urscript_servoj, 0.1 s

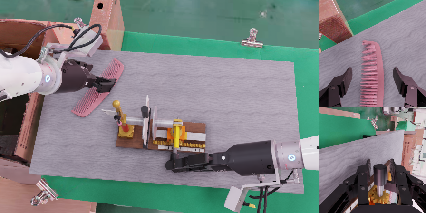R joints -91 57 71 25 -9 -86 -126, 359 -21 207, -9 89 -45, 0 46 89, 32. L joints 58 -53 -64 -75 83 40 -98, 584 184 223, 44 -25 -86, -48 -88 1, 73. Camera 232 3 990, 34 3 -94, 8 -100 0
servoj([-1.5950, 0.9904, 1.2342, 0.4432, -0.1617, -1.4979, -2.1952]) # right
rq_move(169) # right
servoj([1.0160, -0.9318, -1.1117, -1.3154, 1.4461, 0.6948, -1.7052]) # left
rq_move(61) # left

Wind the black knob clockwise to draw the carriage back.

servoj([-1.5946, 0.9902, 1.2344, 0.4420, -0.1617, -1.4983, -2.1953]) # right
rq_move(161) # right
rq_move(62) # left
